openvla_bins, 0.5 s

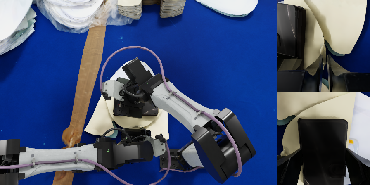R -36 42 840, -55 27 79, 1 -95 33, 79. L -7 138 824, 46 -27 84, 15 96 23, 9. Camera 865, 2 -28 -96

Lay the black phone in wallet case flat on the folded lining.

127 131 137 129 129 128 111 129 130 127 128 127 128 0
